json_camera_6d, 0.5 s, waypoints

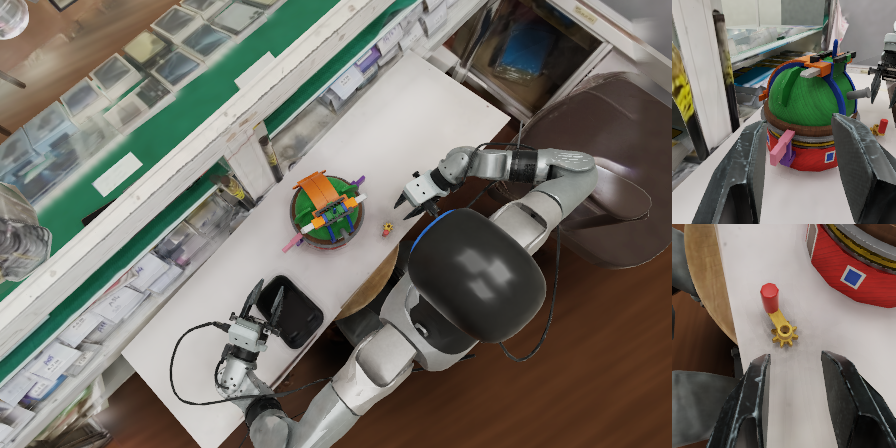R 146 -27 896, -60 56 57, -56 -80 19, 27. L -121 119 756, 35 -92 17, 94 34 -9, 33. Camera 919, 0 -24 -97
{"right": {"position": [0.146, -0.027, 0.896], "rotation": [-0.570, 0.206, -0.796, -0.562, -0.804, 0.194], "gripper": 0.027}, "left": {"position": [-0.121, 0.119, 0.756], "rotation": [-0.024, -0.190, -0.981, 0.936, 0.340, -0.089], "gripper": 0.033}}

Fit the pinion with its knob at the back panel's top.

{"right": {"position": [0.147, -0.018, 0.904], "rotation": [-0.587, 0.226, -0.777, -0.570, -0.797, 0.198], "gripper": 0.027}, "left": {"position": [-0.121, 0.118, 0.755], "rotation": [-0.023, -0.190, -0.981, 0.936, 0.341, -0.088], "gripper": 0.032}}
